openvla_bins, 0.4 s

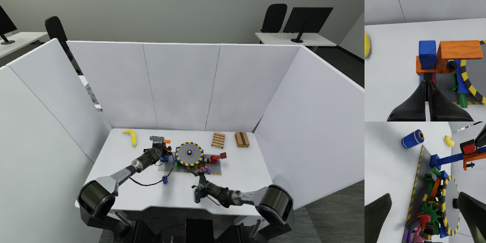R 60 326 836, -63 -10 77, -12 -97 -23, 98. L -129 172 879, 3 8 100, 99 10 -4, 3. Camera 944, 0 -68 -73

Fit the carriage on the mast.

92 142 133 64 99 196 231 109 149 118 152 140 218 6
